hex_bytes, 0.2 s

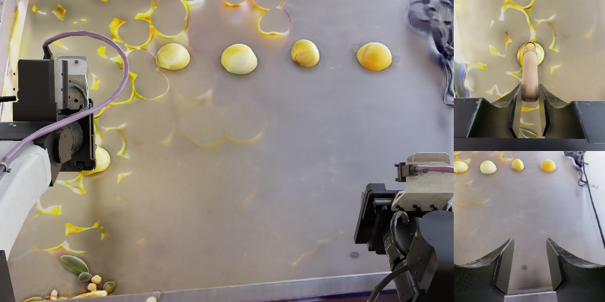R 225 704 415, -2 22 98, 100 0 2, 48. L -213 756 518, -1 75 66, 100 0 1, 23. Camera 852, 1 82 57, 100 -2 0

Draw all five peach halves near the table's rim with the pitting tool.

80080080080080080074A6E180573C8027AC800FFF
